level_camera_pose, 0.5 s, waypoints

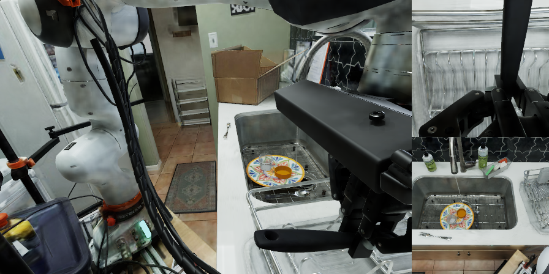R 143 234 160, -14 99 -1, -5 0 100, 17. Camera 659, -6 43 90, 99 14 0
R536558290486599499495500600017

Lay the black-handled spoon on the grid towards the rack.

R544559337490599502519500598000
